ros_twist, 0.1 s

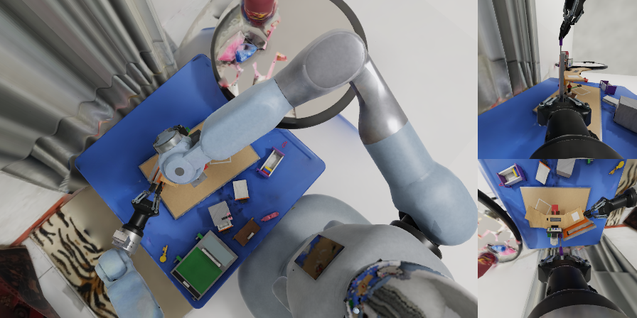R 571 17 281, 49 -9 -87, 17 98 -1, 13. L 531 132 87, 32 -91 -25, -94 -33 0, 10. Camera 267 52 1304, 10 -11 -99, -73 -69 0

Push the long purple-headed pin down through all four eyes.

right_twist: {linear: {x: -0.006, y: 0.002, z: -0.094}, angular: {x: 0.00, y: 0.00, z: 0.00}}
right_gripper: {position: 0.000}
left_twist: {linear: {x: 0.000, y: 0.000, z: 0.000}, angular: {x: 0.00, y: 0.00, z: 0.00}}
left_gripper: {position: 0.000}
